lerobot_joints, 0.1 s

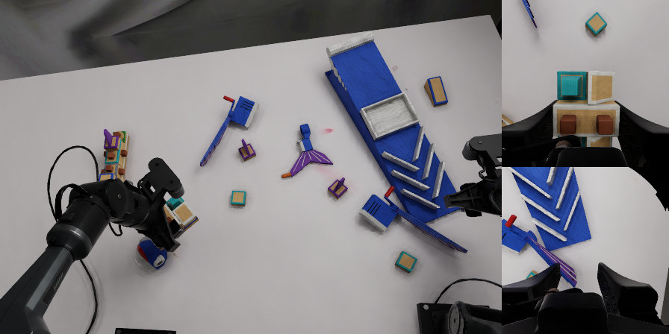R joints -18 67 -42 1 59 -17, 203 -355 140, 16 -3 -99, -1 -100 3, 48. L joints -3 82 -44 -14 50 53, 243 218 109, 13 -22 -97, -81 -58 2, 63. Camera -4 -1 843, 42 6 -91, -8 -99 -10
{"right_j1.pos": -17.9, "right_j2.pos": 67.0, "right_j3.pos": -42.4, "right_j4.pos": 0.7, "right_j5.pos": 59.2, "right_j6.pos": -17.3, "right_grip.pos": 48, "left_j1.pos": -3.3, "left_j2.pos": 82.2, "left_j3.pos": -43.7, "left_j4.pos": -14.5, "left_j5.pos": 49.5, "left_j6.pos": 52.6, "left_grip.pos": 63}

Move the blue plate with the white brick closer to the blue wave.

{"right_j1.pos": -17.9, "right_j2.pos": 67.0, "right_j3.pos": -42.4, "right_j4.pos": 0.7, "right_j5.pos": 59.2, "right_j6.pos": -17.3, "right_grip.pos": 48, "left_j1.pos": -9.9, "left_j2.pos": 85.3, "left_j3.pos": -47.8, "left_j4.pos": -14.2, "left_j5.pos": 48.6, "left_j6.pos": 51.6, "left_grip.pos": 23}
